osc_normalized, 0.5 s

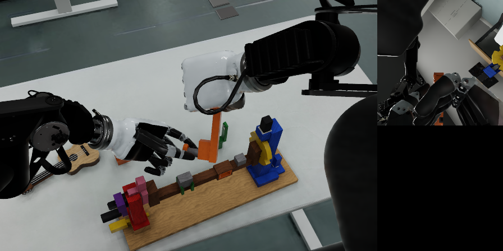R 370 20 327, 0 -16 -99, 39 91 -15, 11, tips -46 127 177, -52 165 195, -52 124 145, -72 130 134, -91 136 124. L 335 71 265, -44 -89 8, 63 -37 -68, 34, tips 51 109 186, 55 180 196, 55 125 144, 76 130 135, 96 133 126. Camera -14 172 858, 56 -15 -82, -26 -97 0

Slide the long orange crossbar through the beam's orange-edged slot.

[0.002, -0.001, 0.002, 0.000, 0.000, 0.000, 1.00, 0.000, 0.000, 0.000, 0.000, 0.000, 0.000, 0.000, 0.000, 0.000, 0.000, 0.000, 0.000, 0.000, 0.000, 0.000, 0.003, -0.005, 0.010, -0.013, -0.002, -0.014, 1.00, 0.002, 0.045, -0.004, 0.001, -0.073, -0.006, 0.000, 0.000, 0.000, 0.000, 0.000, 0.000, 0.000, 0.000, 0.000]
